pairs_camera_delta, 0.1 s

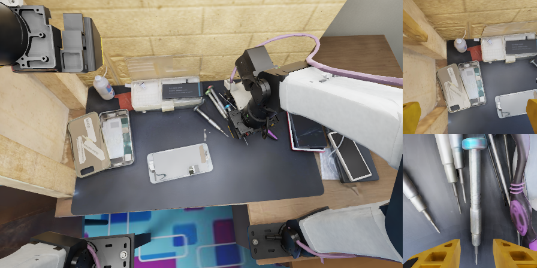R 109 -17 591, -10 26 96, 91 -36 20, 28. L -204 -108 304, -8 -14 99, 100 -4 7, 94. Camera 570, 4 -37 -93

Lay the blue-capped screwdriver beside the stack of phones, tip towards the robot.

R: position x=-1 y=+11 z=+14 rotation rx=+0.6 ry=-0.2 rz=+0.0 grip=-1
